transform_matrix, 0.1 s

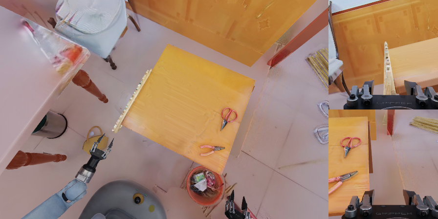R 456 -405 154, 79 -5 -62, -6 -100 0, 50. L 395 291 54, 99 4 -10, 1 -97 -25, 54. Camera 460 -28 958, 23 13 -96, 47 -88 0
right matrix: 0.614 -0.061 0.787 0.456 -0.039 -0.998 -0.047 -0.405 0.788 -0.002 -0.616 0.154; gripper: 0.050
left matrix: 0.105 0.010 0.994 0.395 -0.248 -0.968 0.036 0.291 0.963 -0.251 -0.099 0.054; gripper: 0.054

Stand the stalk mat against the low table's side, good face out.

right matrix: 0.614 -0.061 0.787 0.456 -0.039 -0.998 -0.047 -0.405 0.788 -0.002 -0.616 0.153
left matrix: 0.090 0.012 0.996 0.389 -0.247 -0.968 0.034 0.290 0.965 -0.249 -0.084 0.063; gripper: 0.055
